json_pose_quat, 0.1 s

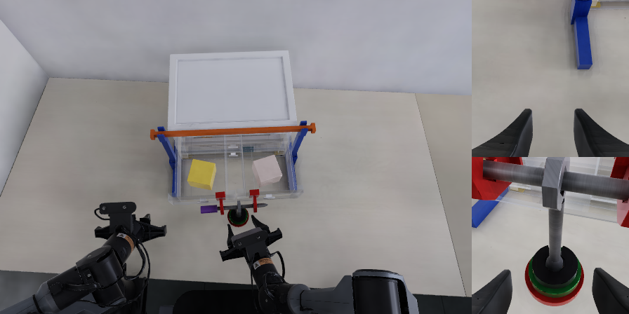R 183 -14 111, 80 36 -48, 40 -92 -1, 62. L 174 249 157, 60 3 -80, 7 -100 2, 31. Camera 10 -6 937, 41 2 -91, 5 -100 0
{"right": {"position": [0.183, -0.014, 0.111], "rotation": [0.110, -0.842, -0.174, -0.498], "gripper": 0.062}, "left": {"position": [0.174, 0.249, 0.157], "rotation": [0.004, -0.948, -0.035, -0.315], "gripper": 0.031}}

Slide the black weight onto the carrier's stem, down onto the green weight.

{"right": {"position": [0.167, -0.035, 0.123], "rotation": [0.126, -0.834, -0.210, -0.495]}, "left": {"rotation": [0.004, -0.948, -0.035, -0.316], "gripper": 0.032}}
